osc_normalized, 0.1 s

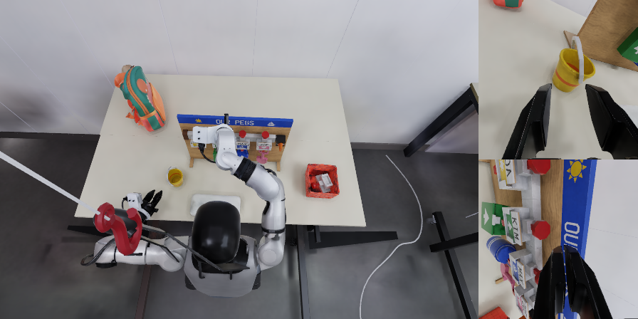R 387 34 328, 69 18 -71, 71 2 70, 0. L 238 288 80, 91 -31 -27, -19 -89 41, 31. Camera -107 -45 1069, 46 1 -89, 4 -100 1

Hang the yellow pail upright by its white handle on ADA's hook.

[0.000, 0.000, 0.000, 0.000, 0.000, 0.000, 1.00, 0.024, -0.012, 0.010, -0.018, 0.007, 0.029, 0.24]
